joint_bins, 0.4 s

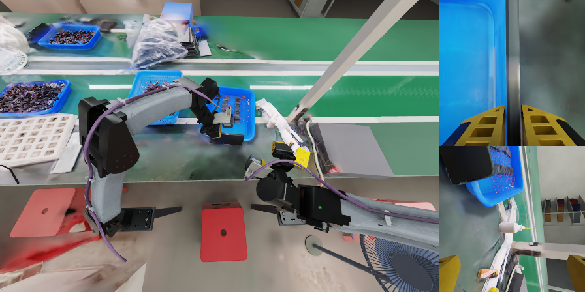R joints 72 60 22 -13 64 -32, 208 -195 139, 94 -2 -33, 32 -21 92, 93. L joints -38 134 115 -62 31 56, 333 -18 73, -21 -48 -85, -98 15 16, 10. Camera 52 -2 560, 41 -3 -91, -3 -100 2

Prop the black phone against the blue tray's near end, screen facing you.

128 128 128 128 128 128 255 127 120 115 138 125 128 19
